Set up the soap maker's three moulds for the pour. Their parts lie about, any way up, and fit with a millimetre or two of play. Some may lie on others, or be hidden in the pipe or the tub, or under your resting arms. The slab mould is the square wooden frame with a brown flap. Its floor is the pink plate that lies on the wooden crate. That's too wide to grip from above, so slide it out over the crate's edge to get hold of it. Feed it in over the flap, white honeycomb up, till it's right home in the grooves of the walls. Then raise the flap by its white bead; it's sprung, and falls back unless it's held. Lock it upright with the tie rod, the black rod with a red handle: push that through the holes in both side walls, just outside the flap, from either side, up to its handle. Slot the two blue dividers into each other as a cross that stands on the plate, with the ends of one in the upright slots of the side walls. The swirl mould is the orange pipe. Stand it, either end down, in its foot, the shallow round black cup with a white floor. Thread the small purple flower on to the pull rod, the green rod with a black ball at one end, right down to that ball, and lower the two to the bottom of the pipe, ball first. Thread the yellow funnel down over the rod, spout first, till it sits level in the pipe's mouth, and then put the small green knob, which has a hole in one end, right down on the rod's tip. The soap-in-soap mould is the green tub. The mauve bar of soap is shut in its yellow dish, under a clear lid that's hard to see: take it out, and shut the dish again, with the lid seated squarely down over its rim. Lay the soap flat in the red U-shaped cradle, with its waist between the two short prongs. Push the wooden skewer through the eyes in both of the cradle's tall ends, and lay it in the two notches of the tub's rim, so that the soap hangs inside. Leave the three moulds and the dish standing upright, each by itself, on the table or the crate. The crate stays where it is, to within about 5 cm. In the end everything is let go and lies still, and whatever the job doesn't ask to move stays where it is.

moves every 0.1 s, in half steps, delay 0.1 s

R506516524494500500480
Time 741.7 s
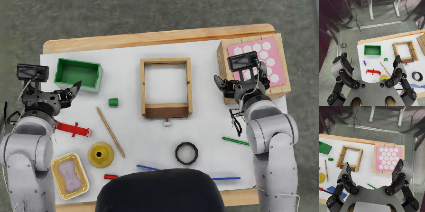C580 R559772322481562576597500524121e582763204 L440765315505559580600500493121e441759192

R515532547488502497481
R517532553488502495488
R517532555488500497479
R518536559486500497481
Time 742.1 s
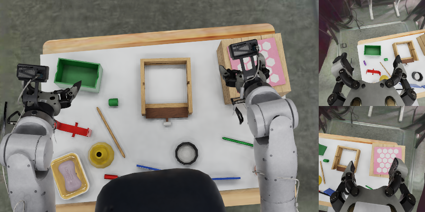C580 R562778330483568571597501523098e582763213 L440765315505559580600500493121e441759192

R519532555486502497489
R517530555488502497479
R516534557486502495480
R517530553488502495488
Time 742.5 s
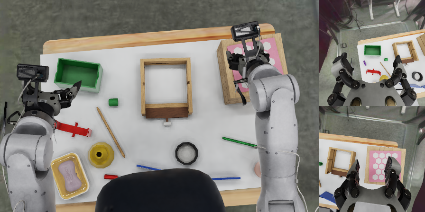C580 R566787342486576563598501521066e582760227 L440765315505559580600500493121e441759192

R517528555488500497479
R519532555486500497481
R517528551488502497488
R510514533494502498500
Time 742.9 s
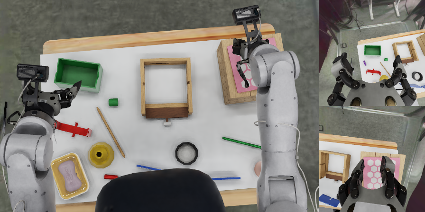C580 R569793351488581557598501520046e582756238 L440765315505559580600500493121e441759192

R506512526496500498481e508480533
R506514528494500500481e508478535
R512514527494500498489
R509508523496500498500
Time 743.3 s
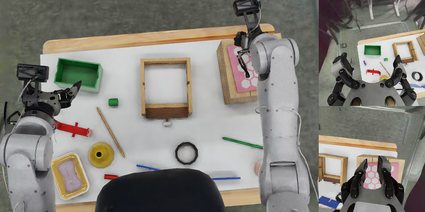C580 R571796357489584553598501520027e582752245 L440765315505559580600500493121e441759192

R505508516
R503506514496500500500
R503506512
R501504514
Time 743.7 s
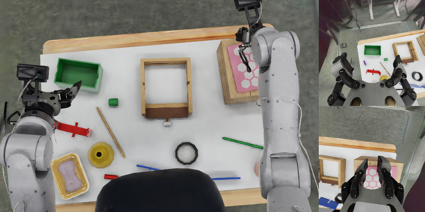C580 R572798360490585551598500520026e582749250 L440765315505559580600500493121e441759192

R501506512498500498500
R501506512
R499502508
hold
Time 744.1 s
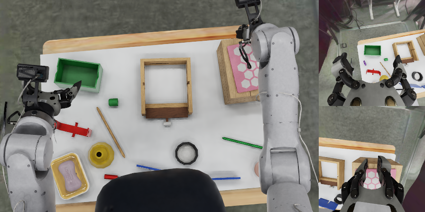C580 R573799362490586550598500519026e581748252 L440765315505559580600500493121e441759192

hold
hold
R498504500
R500510498
R500514496
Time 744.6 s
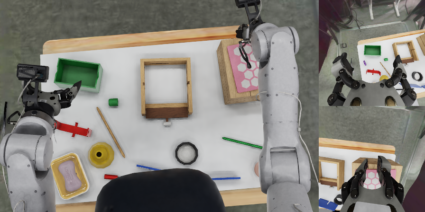C580 R573800362490586550598500519026e581747252 L440765315505559580600500493121e441759192

R500514494
R500514494498500500500
R500516494
R500516494
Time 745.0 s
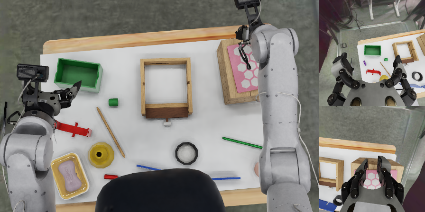C580 R573802362490586550598500519026e581748252 L440765315505559580600500493121e441759192

R501514492
R502512492
R503508488
R505502486
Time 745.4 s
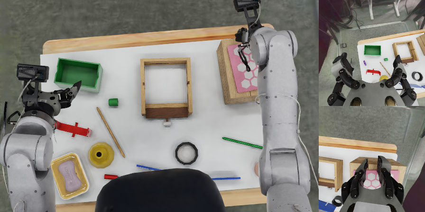C580 R573804361490586550598500520026e582748251 L440765315505559580600500493121e441759192

R507502484
R509502485
R507502484
R507502486
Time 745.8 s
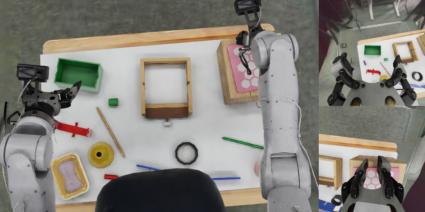C580 R573804358490586550598500520026e582750249 L440765315505559580600500493121e441759192

R507502486
R507502484
R505502486
R505504486
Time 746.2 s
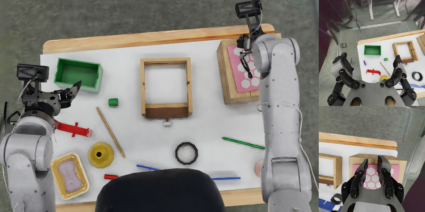C580 R574804356490586550598500520026e583752246 L440765315505559580600500493121e441759192

R507502484
R507502484
R507502486
R505502484
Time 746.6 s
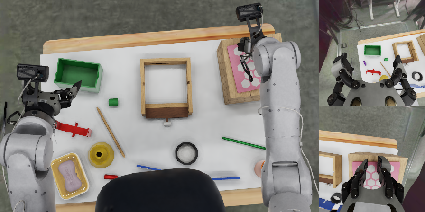C580 R574804353490586550598500520026e584753244 L440765315505559580600500493121e441759192

R507502484
R507502486
R507502484
R505502486
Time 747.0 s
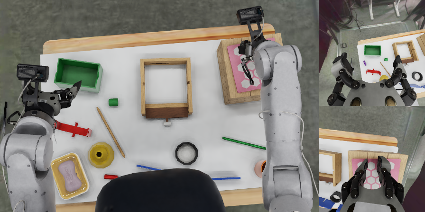C580 R575804351490586550598500520026e585754242 L440765315505559580600500493121e441759192

R507502484
R507502484
R507502486
R505502486
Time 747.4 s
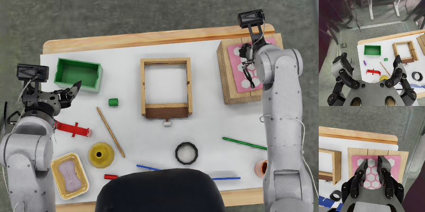C580 R575804349490586550598500520026e585755239 L440765315505559580600500493121e441759192

R507502484
R507502484
R505502490
R504502496
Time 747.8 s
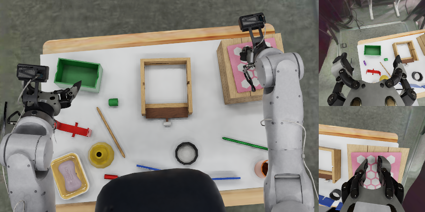C580 R576804347490586550598500520026e586756237 L440765315505559580600500493121e441759192

R504502498
R504502498
hold
hold
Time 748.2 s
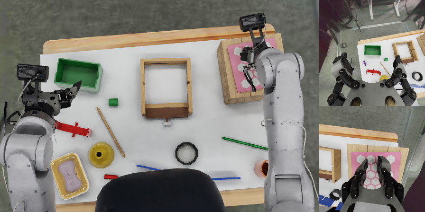C580 R576804346490586550598500520026e586756237 L440765315505559580600500493121e441759192

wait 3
R500504500
R498508502
R498508502
R501506484
R504504468
R507506460
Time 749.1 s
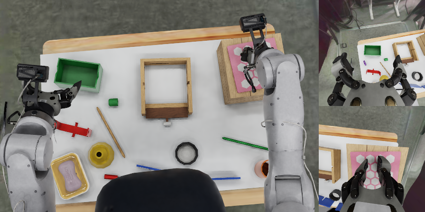C580 R577804345490586550598500519026e586756236 L440765315505559580600500493121e441759192

R506506462
R506506464
R506506468
R504508476
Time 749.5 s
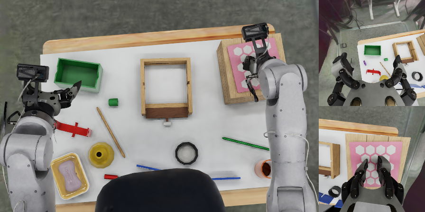C580 R578804338490586550598500519026e588758230 L440765315505559580600500493121e441759192

R501508484
R501508486e515498491
R501508482e517498489
R503508480
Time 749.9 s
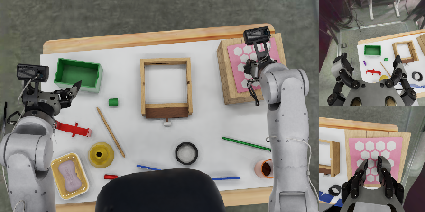C580 R579804337490586551598500519026e589759227 L440765315505559580600500493121e441759192

R501508480
R501510482
R501510486
R499510490
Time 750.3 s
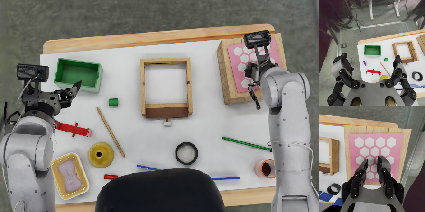C580 R579804334490585551598500519026e591759225 L440765315505559580600500493121e441759192

R499510492
R499510492
R499510492
R500500500500500500500
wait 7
R492494528
R485488555
R481486553
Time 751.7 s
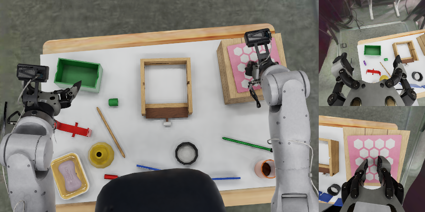C580 R579804339491586550598500519026e590758229 L440765315505559580600500493121e441759192

R480488557
R480492569500498500500
R477490573
R483488551
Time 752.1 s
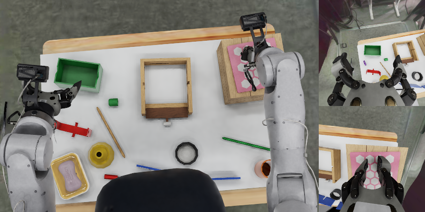C580 R576803348491586549598500519026e587755239 L440765315505559580600500493121e441759192

R486494539
R488498539500498500500
R486496537
R488494533
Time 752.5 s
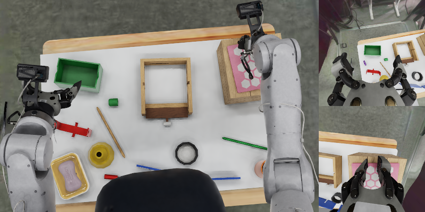C580 R575804356490587549598500519026e584751247 L440765315505559580600500493121e441759192

R488496527
R491494523
R491494519
R491494513
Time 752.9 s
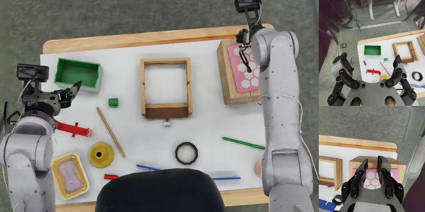C580 R574804360490587549598500519026e583748251 L440765315505559580600500493121e441759192

R494498508
R494504506
R496508504
R494504504
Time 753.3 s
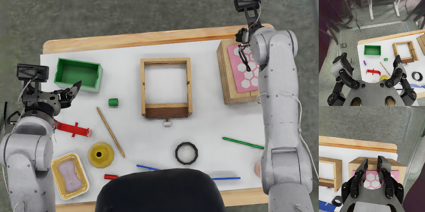C580 R573805361490587549598500519026e583748252 L440765315505559580600500493121e441759192

R494500502
R494500502
R494500502
R494500502
R494500502
R494500502
R494500502
R496500500
R496500500
R498498496
R501498492
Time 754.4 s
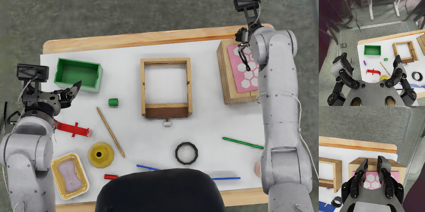C580 R573805361490586549598500519026e582748252 L440765315505559580600500493121e441759192

R502498492
R505498490
R505498488
R507498488
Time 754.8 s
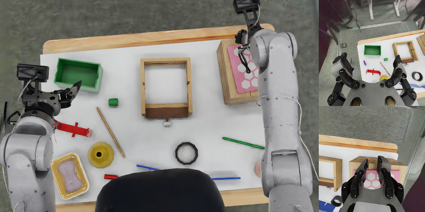C580 R573805360490586550598500520026e583749250 L440765315505559580600500493121e441759192

R507500486
R507500486
R507502486
R507502484
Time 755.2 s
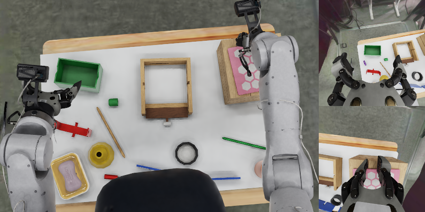C580 R573804358490586550598500520026e584750248 L440765315505559580600500493121e441759192

R507504482
R507504484
R507504482
R507506480
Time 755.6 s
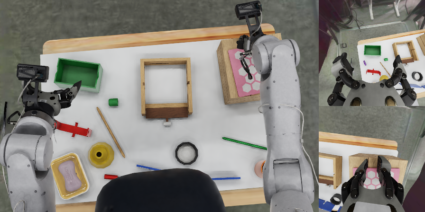C580 R574804355490586550598500520026e585752246 L440765315505559580600500493121e441759192

R507506482
R507506482
R507506480
R507508480
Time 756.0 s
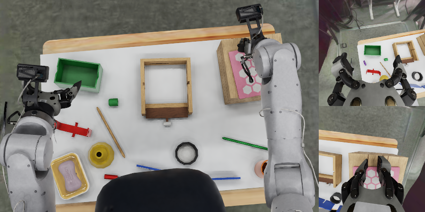C580 R574804353490586550598500520026e586753243 L440765315505559580600500493121e441759192

R507508480
R507508480
R507508480
R507508480
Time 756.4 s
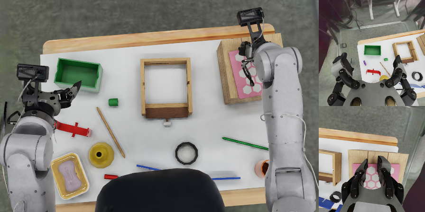C580 R575804350490586551598500520026e586754241 L440765315505559580600500493121e441759192

R507508480
R505508480
R505508480
R507508478
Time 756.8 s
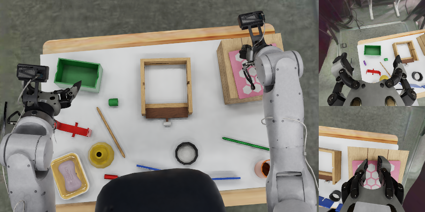C580 R576804348490586551598500520026e587755238 L440765315505559580600500493121e441759192

R507508480
R505508486
R505508490
R505508490
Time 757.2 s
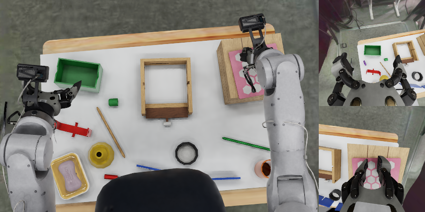C580 R576804346490586551598500520026e588756237 L440765315505559580600500493121e441759192

R504508492
R504508492
R504508492
R504508492
R504508492
R504494496492502496500
R506478502491502489500
R509478519489502481500
R512484529488504475500
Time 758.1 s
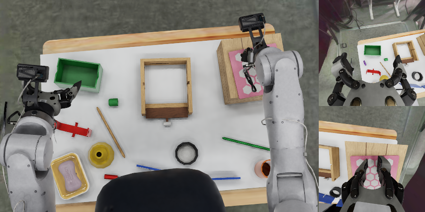C580 R578803345496589545598495519026e587754240 L440765315505559580600500493121e441759192

R512490531486504473500
R508490531488502473500
R503488522493500484500
R501492518493500488500
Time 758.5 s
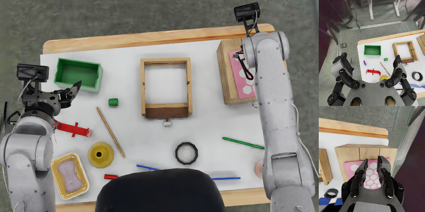C580 R580802350513592536596479518026e584749250 L440765315505559580600500493121e441759192

R509496519493502486500
R505494518493502486500
R503492514495502490500
R499498510
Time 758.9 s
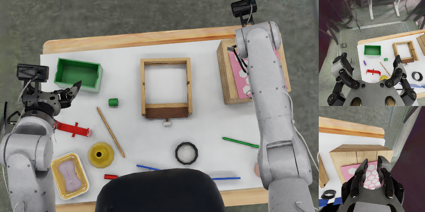C580 R582802353523592530594470519026e581744256 L440765315505559580600500493121e441759192

R500504506
R500508506500500498500
R500504506
R498498506
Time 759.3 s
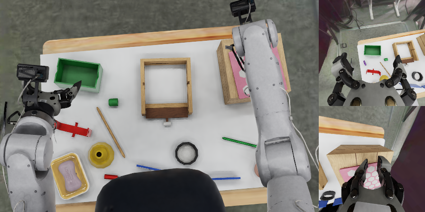C580 R582804353524593529593470519026e580743258 L440765315505559580600500493121e441759192

R500494506
R500494506
R500494506
R500496502
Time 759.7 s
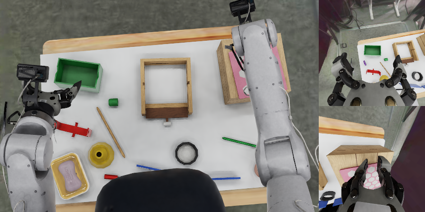C580 R582804353524592529593469519026e580743258 L440765315505559580600500493121e441759192

hold
hold
hold
hold
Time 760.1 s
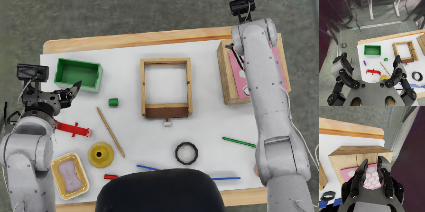C580 R582804354524592530593469519026e580743258 L440765315505559580600500493121e441759192

R502502496
R506504492
R509506491
R507504488
R503502486
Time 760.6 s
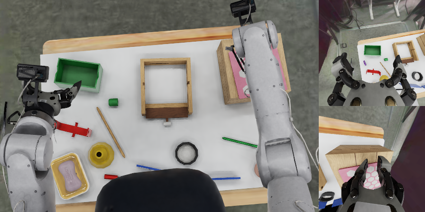C580 R582804353525592530593469519026e580744257 L440765315505559580600500493121e441759192

R503502486
R505502486
R505502484
R505504484
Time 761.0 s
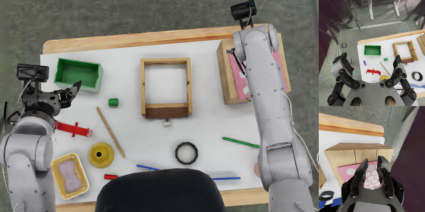C580 R583804350525592531593469519026e582746255 L440765315505559580600500493121e441759192

R505504482
R505504480
R505506482
R505506482
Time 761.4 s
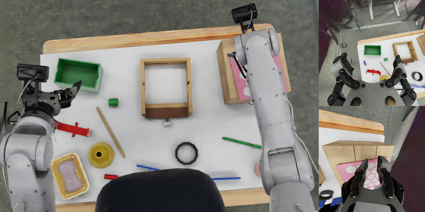C580 R583803348525592531593469519026e583747252 L440765315505559580600500493121e441759192

R505506480
R505506482
R505506482
R507506480
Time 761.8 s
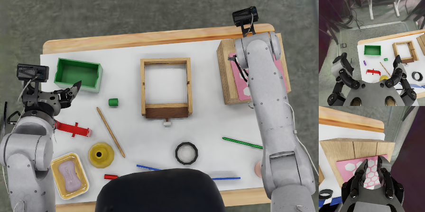C580 R584803346525592531593469519026e584749250 L440765315505559580600500493121e441759192

R507506480
R505506482
R505506482
R505506482
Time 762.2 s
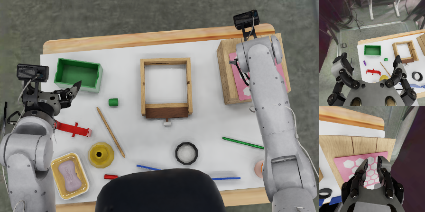C580 R584803343525592531593469519026e586750248 L440765315505559580600500493121e441759192

R505506486
R503506490e512500495
R502506492e512498497
R502506494
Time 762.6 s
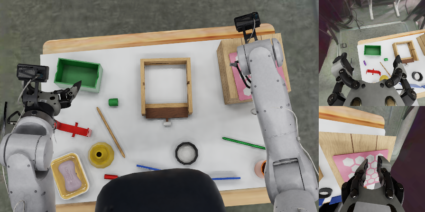C580 R585803342524592531593469518026e587750247 L440765315505559580600500493121e441759192

R502506494
R502506494
R502506494
R502506494
R495496514
R490490529
R488486533
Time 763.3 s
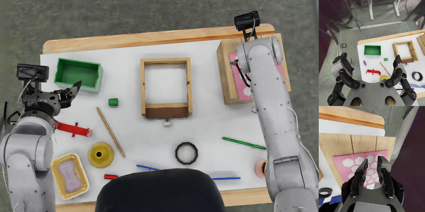C580 R584803343525592530593469518026e586749248 L440765315505559580600500493121e441759192

R488492531
R490500527
R493504524
R493502520
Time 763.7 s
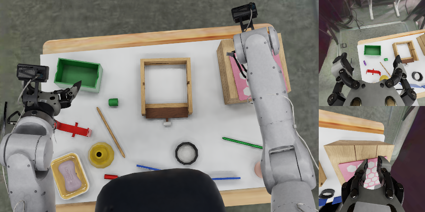C580 R583803349525592530593469518026e583746254 L440765315505559580600500493121e441759192

R495502516
R495500512
R498504506
R498508502
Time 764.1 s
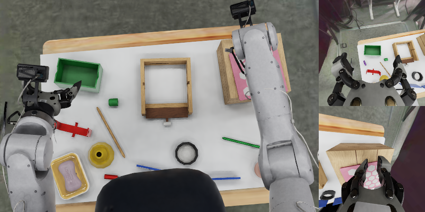C580 R582804351525592530593469518026e582745256 L440765315505559580600500493121e441759192

R498512498
R498510498
R500508498
R500504498
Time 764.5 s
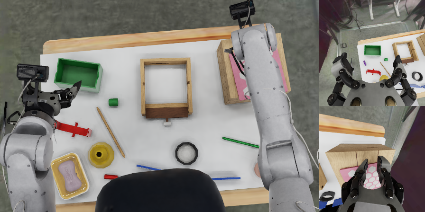C580 R582805351525592530593469518026e582745256 L440765315505559580600500493121e441759192

R500504498
R500504498
R500504498
R500504498
R500504498
R500504498
R502504492
R505502488
R505502486
R505502486
